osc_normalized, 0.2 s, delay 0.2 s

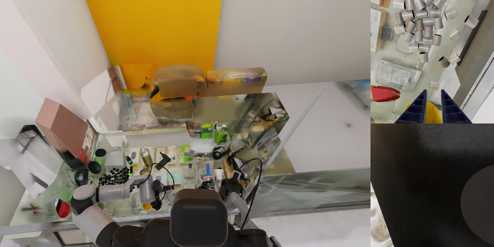R 384 -272 85, 72 -32 -61, -41 -91 0, 21. L 258 194 30, 4 -8 -100, -89 -46 0, 19. Camera -42 -3 1177, 62 3 -78, 2 -100 -2

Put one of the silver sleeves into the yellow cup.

[-0.029, 0.036, 0.140, -0.009, -0.011, 0.008, 0.57, 0.002, 0.001, -0.001, 0.000, 0.000, 0.000, 0.61]
